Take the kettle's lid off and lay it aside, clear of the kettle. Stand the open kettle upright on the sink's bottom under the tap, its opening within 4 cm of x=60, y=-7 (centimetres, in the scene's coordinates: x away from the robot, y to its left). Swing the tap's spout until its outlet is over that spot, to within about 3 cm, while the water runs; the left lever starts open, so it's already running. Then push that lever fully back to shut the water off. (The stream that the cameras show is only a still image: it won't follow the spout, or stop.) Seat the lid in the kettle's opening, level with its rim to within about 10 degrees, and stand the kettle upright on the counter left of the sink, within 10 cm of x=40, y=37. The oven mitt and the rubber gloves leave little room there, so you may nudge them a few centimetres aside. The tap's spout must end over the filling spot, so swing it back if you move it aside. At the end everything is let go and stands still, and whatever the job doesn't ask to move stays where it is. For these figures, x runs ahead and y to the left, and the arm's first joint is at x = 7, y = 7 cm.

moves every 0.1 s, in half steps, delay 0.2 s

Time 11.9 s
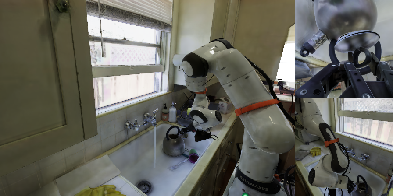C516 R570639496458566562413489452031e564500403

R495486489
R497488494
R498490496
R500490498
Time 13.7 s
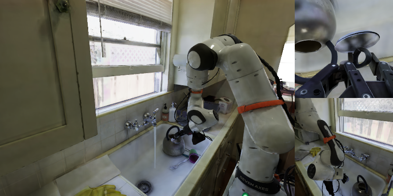C516 R544644473440571537434482427031e567494398

R347510295487418505490e506488485
R330500238487398507490e507482477
R377494300489426507490e506486481
R391484284491420507490e507486477
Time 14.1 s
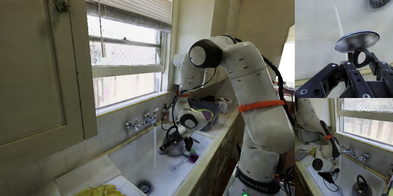C516 R518647443431572503471476408031e566493395

R411476266495410509490e507484475
R419466229497396512490e509482471
R447472298497426510490e507486477
R467468303499428510490e507484475
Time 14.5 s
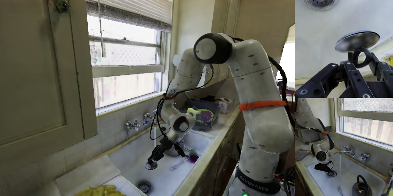C516 R501644408435569468519473405031e566491391

R486468309501426510490e509486475
R497466302501420512490e509486475
R505466317501426510490e509486475
R513472353499440508490e509488479
